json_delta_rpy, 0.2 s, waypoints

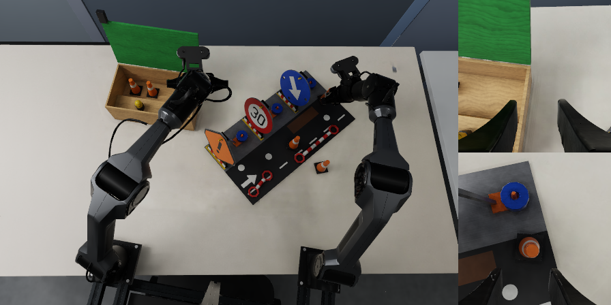R 533 -352 95, 40 17 -90, 42 -91 1, 39. L 506 75 187, 60 1 -80, 2 -100 0, 35. Camera 43 -14 970, 30 0 -95, 4 -100 1

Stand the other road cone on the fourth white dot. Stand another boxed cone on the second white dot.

{"right": {"position": {"x": -32.4, "y": -1.6, "z": 8.4}, "rotation": {"roll": -0.8, "pitch": 1.5, "yaw": 3.5}}, "left": {"position": {"x": 8.0, "y": 33.6, "z": -9.7}, "rotation": {"roll": 0.5, "pitch": 1.5, "yaw": 3.2}}}
